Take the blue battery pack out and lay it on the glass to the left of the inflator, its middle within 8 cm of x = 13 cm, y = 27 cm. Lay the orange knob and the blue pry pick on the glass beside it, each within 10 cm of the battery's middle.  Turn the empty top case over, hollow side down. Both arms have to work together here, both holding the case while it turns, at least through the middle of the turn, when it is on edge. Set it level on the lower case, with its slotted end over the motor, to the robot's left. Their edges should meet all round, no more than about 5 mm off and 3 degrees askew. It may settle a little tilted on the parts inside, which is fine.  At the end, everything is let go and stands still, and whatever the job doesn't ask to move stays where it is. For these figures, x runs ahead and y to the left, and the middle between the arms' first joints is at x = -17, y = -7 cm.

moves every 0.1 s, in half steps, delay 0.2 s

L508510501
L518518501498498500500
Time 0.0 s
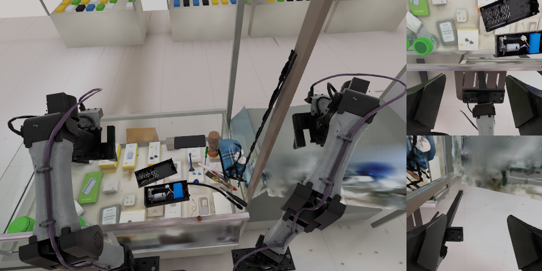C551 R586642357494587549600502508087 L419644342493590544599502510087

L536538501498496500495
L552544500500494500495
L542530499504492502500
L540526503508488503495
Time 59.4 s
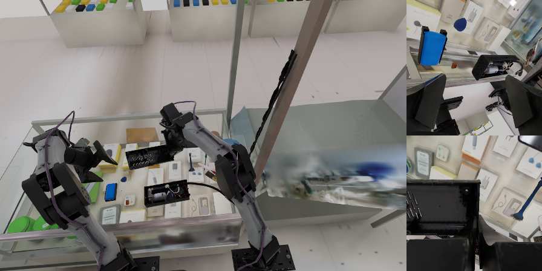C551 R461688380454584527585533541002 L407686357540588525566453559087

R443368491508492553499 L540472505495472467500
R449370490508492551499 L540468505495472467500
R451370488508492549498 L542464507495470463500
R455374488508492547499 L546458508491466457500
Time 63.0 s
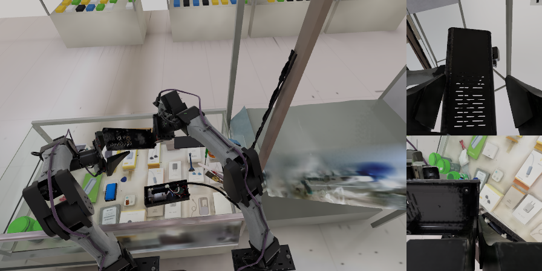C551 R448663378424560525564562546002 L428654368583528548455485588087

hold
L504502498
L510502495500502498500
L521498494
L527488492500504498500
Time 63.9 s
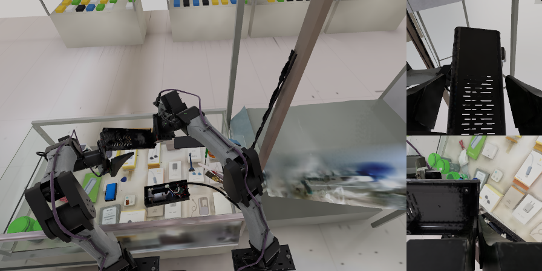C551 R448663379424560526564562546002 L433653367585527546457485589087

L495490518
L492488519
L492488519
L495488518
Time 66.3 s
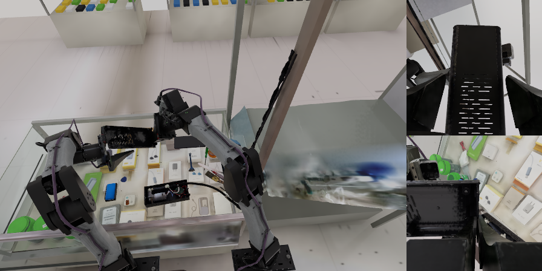C551 R449663379423559526563562546002 L434651369586530541466473590087

L502494502
L502494502
L502494502
L502494502
L502496502
L502496502
L502496502
L502496502
hold
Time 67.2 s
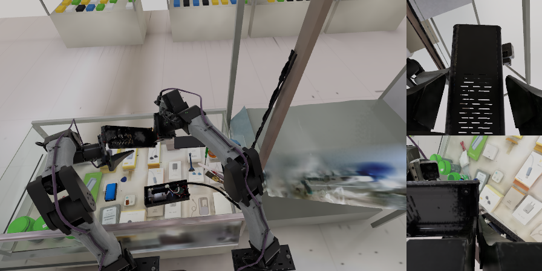C551 R449663379423559526563563546002 L434651368586530541466473590087

hold
R500504498
R500504498
R500504498
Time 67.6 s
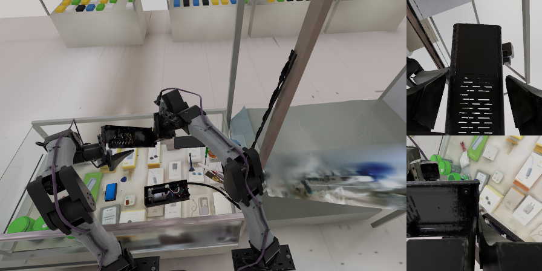C551 R449662380423559526563562546003 L434650369587529541466474590087

R500504498
R500504498
R500504498
R500504496
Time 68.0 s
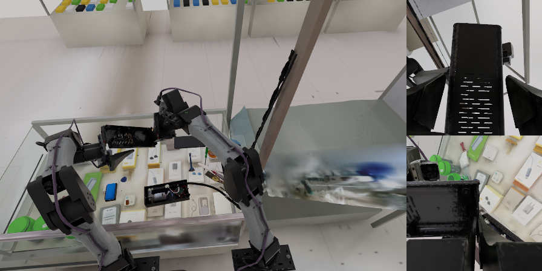C551 R449662380423559526563562546003 L434650369587529541466474590087

R500504496 L494506498498498498500
R500504498 L490512495496494496500
R500504498 L485520493493492493500
R500504496 L481526492489490493500
L477530490486488497500
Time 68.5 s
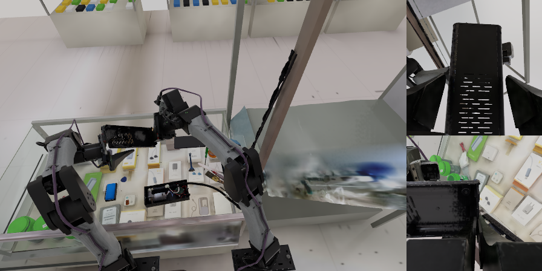C551 R449663380424559527564562546003 L434650369587526541465475590087

L473532490484486499500
L473532488484488501500
L473532488484488505500
R498496502 L469534485483486507500
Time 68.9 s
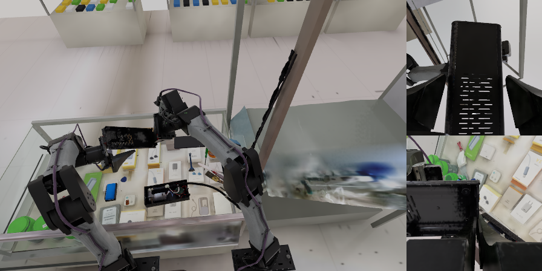C551 R449664379425561527565561545002 L434652369588521542462479590087

R498496502 L467538485481486506500
R498494502 L469534485483488509500
R500492506 L471534488485488511500
R500490506 L473536488483490513500
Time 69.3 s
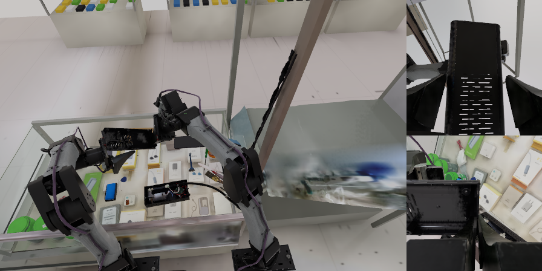C551 R449664379425561526565561545002 L433652368588519543460481590087

R500490506 L473538488483490513500
R500490506 L473540488481490512500
R500492506 L473540488481490514500
R498492504 L477540490483492515500
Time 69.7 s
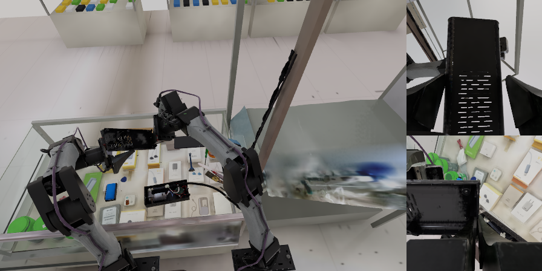C551 R448664378425561526565561545002 L433651368588518544459481589087

R498492504 L486536495485496515500
R498492504 L494532496487500515500
R500494504 L500528498489500513500
R500494506 L500522498493500509500
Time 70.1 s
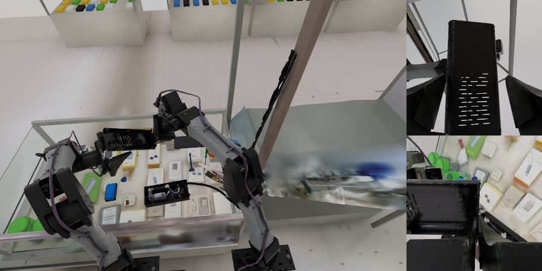C551 R448664378424560525564562545002 L430653367586521547456484588087

R500494506 L500514498496500506500
R500494506 L500506498
R500494506
R500494506
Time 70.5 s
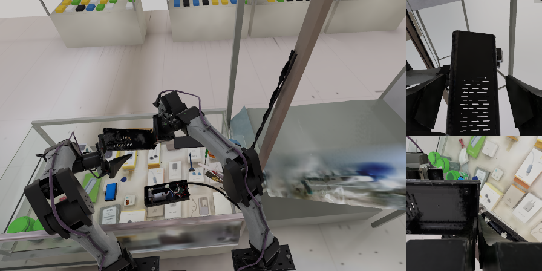C551 R448664378424560525564562545002 L430656367585527546456486589087

R500494506
R500494506
R500496504
R500496504
hold
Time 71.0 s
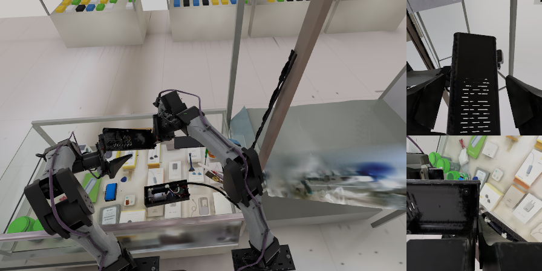C551 R448663378424560525564562546002 L430657367585527546456486589087

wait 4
L504492500502502500500
L506486500504502502500
L512476501506504502500
L520468502506504504500
L522466504504504502500
L519468508
